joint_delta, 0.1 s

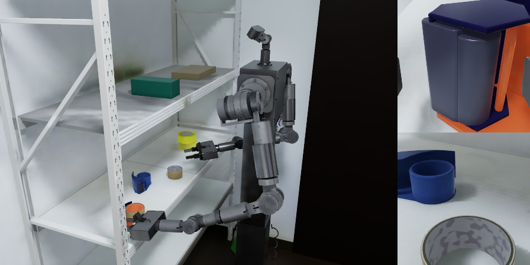R joints 84 -98 -119 -88 0 5 -10, 383 48 132, 86 50 -14, 50 -86 0, 80. L joints 106 75 -93 -79 2 -15 -17, 419 616 36, 98 2 -20, 2 -100 1, 51. Camera -332 1656 900, 35 -87 -34, -93 -37 0

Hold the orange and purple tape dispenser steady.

R502500500501500501500500 L494500501503500505500501
